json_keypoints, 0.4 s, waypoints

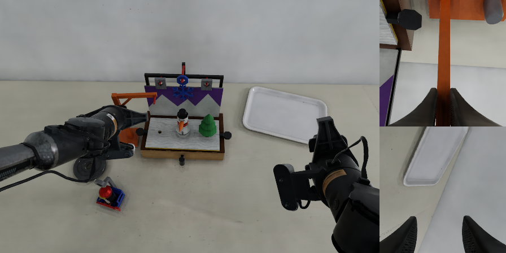R 325 -265 236, 78 -27 -57, 63 32 71, 43. L 479 182 134, 76 5 -65, -7 100 -1, 12. Camera 91 -20 628, 58 2 -81, 4 -100 0
{"right": {"points": [231.6, -233.1, 304.5, 304.8, -275.0, 213.5, 344.6, -255.1, 258.1]}, "left": {"points": [387.7, 175.9, 211.8, 478.0, 197.6, 134.2, 480.4, 165.7, 134.6]}}

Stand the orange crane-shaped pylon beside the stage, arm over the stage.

{"right": {"points": [231.6, -233.1, 304.5, 304.8, -275.0, 213.3, 344.8, -254.9, 258.3]}, "left": {"points": [388.5, 176.6, 206.8, 478.2, 193.5, 128.4, 480.0, 173.6, 128.6]}}
